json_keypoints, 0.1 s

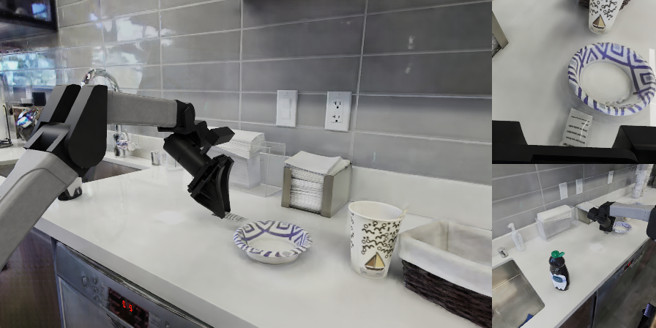R 497 61 44, 35 -72 -60, -88 -47 4, 28. Camera 70 -452 304, 68 70 -22, 72 -69 2
{"arm": {"points": [454.6, 146.9, 115.8, 518.3, 72.2, 42.7, 476.2, 49.9, 44.4]}}

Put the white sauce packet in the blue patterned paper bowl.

{"arm": {"points": [443.7, 139.7, 142.5, 504.1, 60.1, 73.5, 470.8, 43.1, 74.2]}}
